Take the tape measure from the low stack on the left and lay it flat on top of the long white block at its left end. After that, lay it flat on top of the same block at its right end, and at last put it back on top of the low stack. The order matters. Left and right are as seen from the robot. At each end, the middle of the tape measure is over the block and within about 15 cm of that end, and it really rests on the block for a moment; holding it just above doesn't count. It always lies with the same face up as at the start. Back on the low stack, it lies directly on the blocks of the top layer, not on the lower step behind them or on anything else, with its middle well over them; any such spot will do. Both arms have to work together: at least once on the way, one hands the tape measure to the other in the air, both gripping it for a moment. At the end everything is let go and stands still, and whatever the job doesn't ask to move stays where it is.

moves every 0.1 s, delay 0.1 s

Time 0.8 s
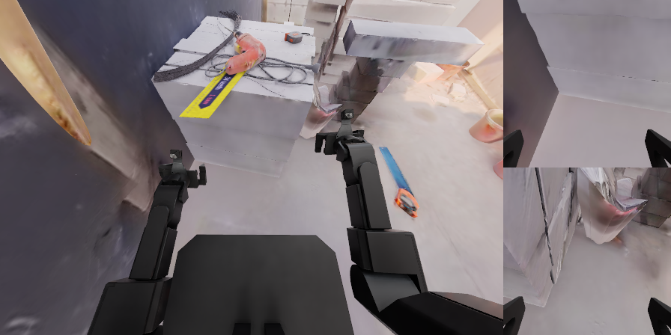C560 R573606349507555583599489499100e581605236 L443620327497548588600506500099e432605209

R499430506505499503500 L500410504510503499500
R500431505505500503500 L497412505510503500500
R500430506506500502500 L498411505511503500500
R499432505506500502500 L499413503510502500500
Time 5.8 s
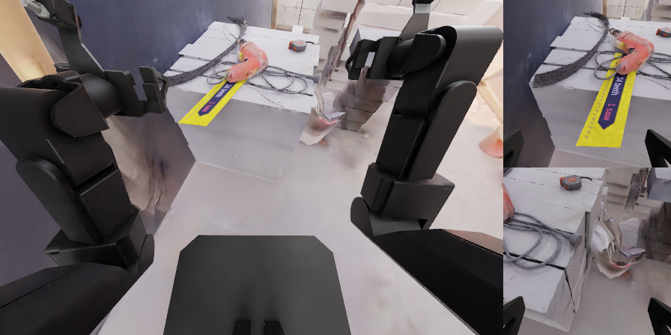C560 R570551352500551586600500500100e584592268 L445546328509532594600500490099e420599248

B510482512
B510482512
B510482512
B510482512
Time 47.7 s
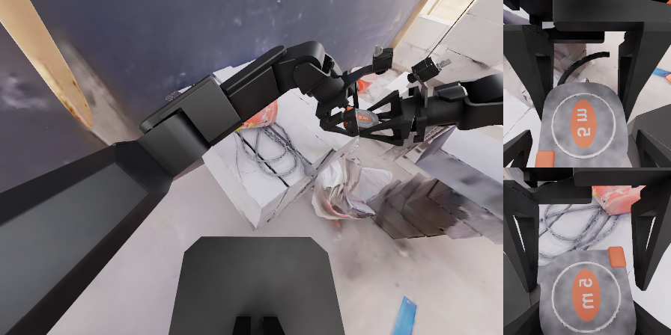C560 R565569320424559528535501594061e643515249 L562568321577558474468500405084e457557306

L497501502
L497501502
L498502502
L498501501
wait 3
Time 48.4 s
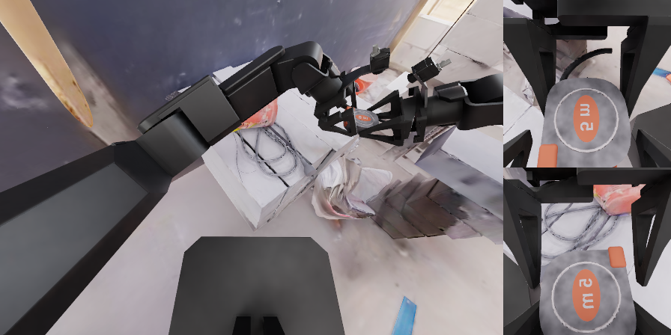C560 R565569320424559528535501594061e643515249 L561568321577558474468500405084e456557306

hold
hold
L501499499500500500460
L501499499500500500460
L500499499500500500474
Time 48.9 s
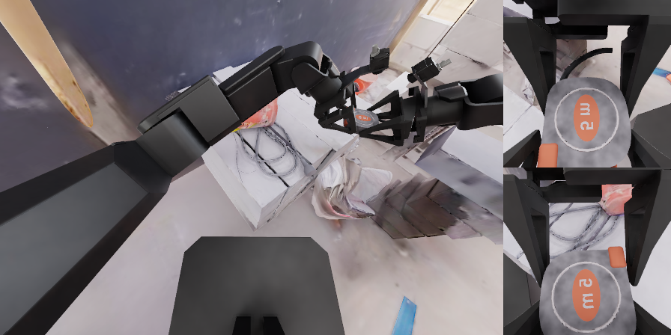C560 R565569320424559528535500594061e643515249 L561568321577558474468500405060e456557306

L501499499500500500484
L501499500500500500485
L500499500500500500485
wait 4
R499499499500500500528
R500499499500500500528
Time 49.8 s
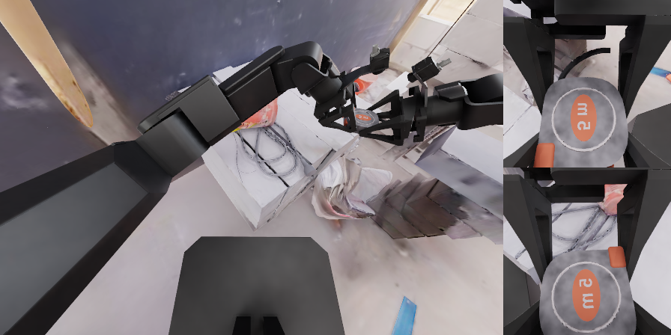C560 R565569320424559528535500594067e643515249 L561568321577558474468500405060e456557306

R500499500500500500522
R502500502
R502500503
R502500502
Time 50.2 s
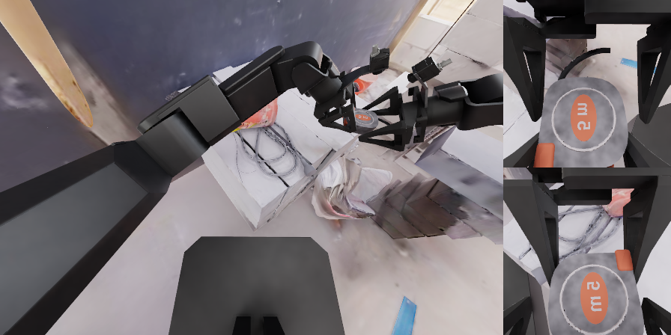C560 R564568319424558527534500594088e643515248 L561568321577558474469500405060e456557306

hold
R506498499
R511497498500502500500
R527493493500505500500
R540490489500506500500
R552485486500508500509 L501500503500498500490
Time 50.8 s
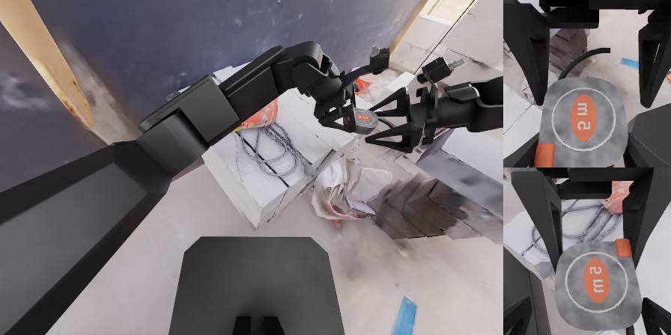C560 R571567316424558528536501593088e644513242 L561568321577558474469500405060e456557306

R556483486501510500509 L501502507500496500490e496494502
R551485488501509500508 L501505515500491500490e495496502
R543488489500507500500 L499510523501488502490
R528491495500505501500 L501508531500483501490
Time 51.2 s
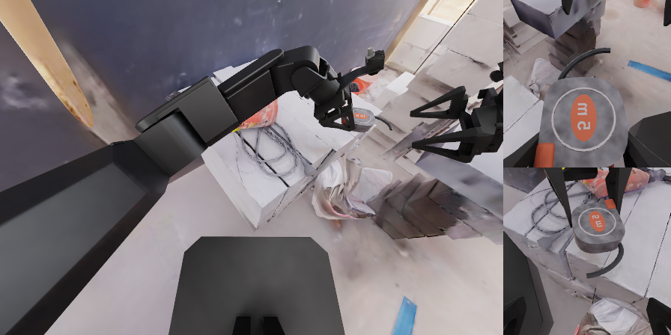C560 R589562310426558535543501590099e646509228 L562571327579559484480500402060e455557306

R520493497501504500500 L503511538500479500490
R511496499 L503513540499477499490
R506497500 L503518542498476500490
R504498500 L506520538498476499490
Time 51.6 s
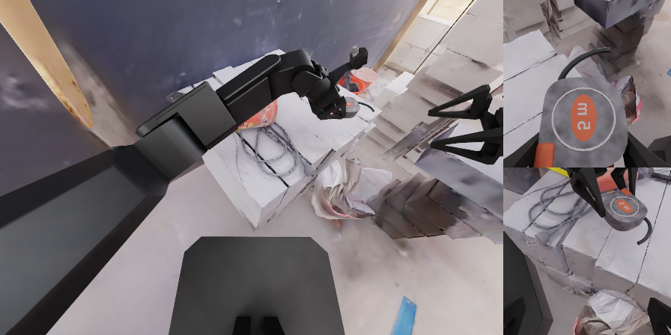C560 R593560309427557537546501589099e646508224 L561577346579560513514502401060e456560305

R504498500 L509522533498477499490
R504498500 L508533520498479499490
R504498500 L506541512498480499490
R503498499 L506541500497486499490e511518487
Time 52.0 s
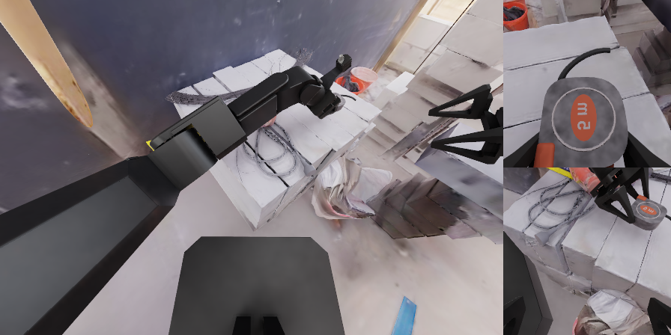C560 R593560309427557538546501589099e646508224 L562588359571559539547502412060e460565301

R502499499 L507535494498491500490e509512491
L506523493499496501490
L507515494
L506511496
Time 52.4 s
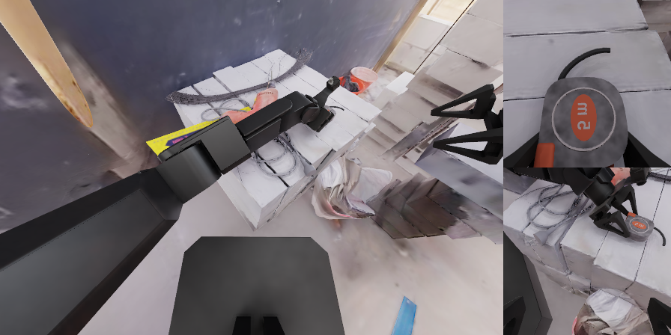C560 R594560309428558538547500588099e646507224 L562599358567559544555500417060e462570298

L506509496
L506507495
L506505494
L507503494e502496502
